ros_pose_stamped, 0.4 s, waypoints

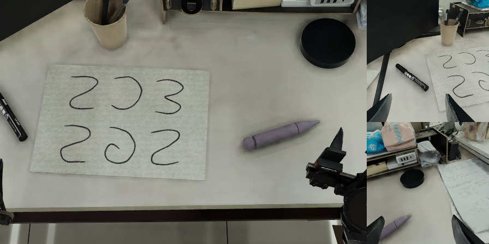R 286 -251 142, 92 -20 -33, -26 -96 -14, 78. L 271 315 122, 94 -20 -29, -23 -97 -5, 62. Camera 6 -5 853, 41 2 -91, 0 -100 -2
right_pose: {position: {x: 0.2856, y: -0.2515, z: 0.1424}, orientation: {x: 0.801, y: -0.147, z: 0.580, w: 0.021}}
right_gripper: {position: 0.0778}
left_pose: {position: {x: 0.2709, y: 0.3148, z: 0.1221}, orientation: {x: 0.794, y: -0.107, z: 0.596, w: 0.046}}
left_gripper: {position: 0.0620}

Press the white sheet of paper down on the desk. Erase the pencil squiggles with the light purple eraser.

right_pose: {position: {x: 0.3139, y: -0.2264, z: 0.1320}, orientation: {x: 0.822, y: -0.279, z: 0.492, w: 0.065}}
right_gripper: {position: 0.0691}
left_pose: {position: {x: 0.2931, y: 0.2994, z: 0.1086}, orientation: {x: 0.795, y: -0.249, z: 0.543, w: 0.110}}
left_gripper: {position: 0.0397}
